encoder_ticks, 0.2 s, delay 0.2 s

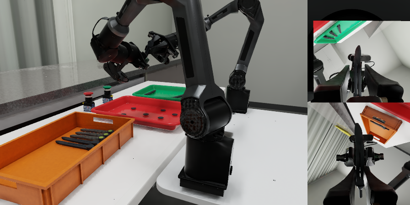R joints 7 82 -43 93 61 29, 286 -67 244, 34 92 -20, -82 18 -54, 12. L joints -21 110 -66 -91 65 -24, 308 -47 213, -4 -97 -25, 82 -18 55, 31. Camera -89 745 293, 39 -88 -27, -91 -41 0
2124,2977,1557,3105,2739,2384,12,1808,3297,1298,1012,2789,1780,31

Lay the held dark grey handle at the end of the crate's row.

2124,2976,1557,3105,2739,2384,0,1787,3299,1291,1000,2766,1778,32
